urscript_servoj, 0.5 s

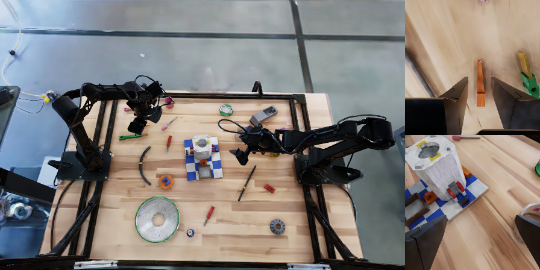R joints -8 74 27 3 12 23, 81 -140 87, 31 66 -69, 83 -54 -14, 80. L joints 47 102 58 -48 -5 63, 214 273 32, 3 8 -100, -96 29 -1, 27. Camera -314 6 1024, 42 0 -91, 1 -100 1
servoj([-0.1377, 1.2899, 0.4659, 0.0576, 0.2062, 0.3939]) # right
rq_move(0) # right
servoj([0.8212, 1.7760, 1.0082, -0.8305, -0.0845, 1.1061]) # left
rq_move(170) # left

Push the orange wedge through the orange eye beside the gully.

servoj([0.8240, 1.7999, 0.9833, -0.7837, -0.0863, 1.0958]) # left
rq_move(174) # left
